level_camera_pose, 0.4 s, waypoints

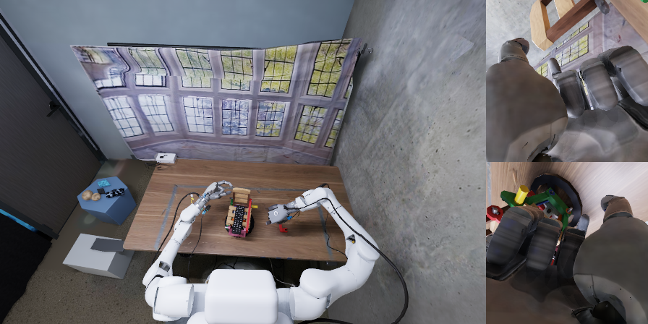R 193 1124 508, 1 97 26, 100 0 -5, 25, tips -52 -151 232, -49 -184 232, -23 -147 130, -4 -151 127, 16 -156 123. L -57 1015 659, 99 -2 -14, 14 14 98, 35, tips -70 144 224, -69 188 224, -30 149 127, -9 149 125, 11 154 120. Camera 1293, 1 76 65, 100 -1 0
R548781377501597526600500495025t500500500i500500500m500500500r500500500l500500500 L486754415599498486514514598035t500500500i500500500m500500500r500500500l500500500

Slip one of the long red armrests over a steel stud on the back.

R558793381501597526600500494024 L487753415599498486514514598038i500499500
